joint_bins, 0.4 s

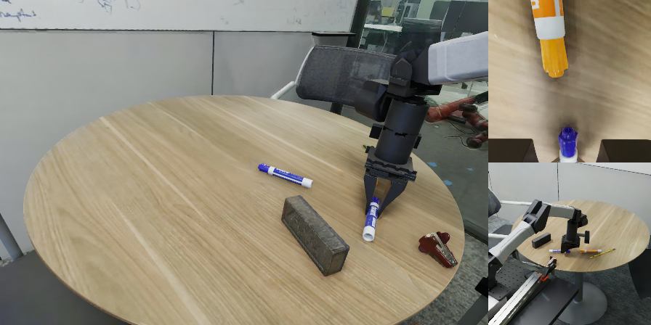R joints -10 159 134 -69 -4 50, 471 -36 15, -5 7 -100, -86 -51 1, 15. Camera 268 403 334, 71 -50 -51, -53 -84 8

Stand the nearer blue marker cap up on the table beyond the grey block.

132 99 113 149 125 115 0
